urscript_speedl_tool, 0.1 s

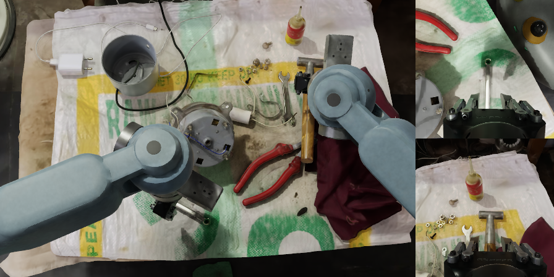R 208 978 432, 5 88 47, 100 0 -9, 39. L -56 994 187, 3 100 -2, -49 0 -87, 38. Camera 1045, 0 95 30, 100 0 0

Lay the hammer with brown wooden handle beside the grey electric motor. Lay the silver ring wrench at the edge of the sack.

speedl(in_tool([-0.007, -0.021, 0.003, 0.03, -0.01, 0.02]), a=5) # right
rq_move(161) # right
speedl(in_tool([0.001, -0.005, 0.002, 0.00, 0.00, 0.00]), a=5) # left
rq_move(166) # left
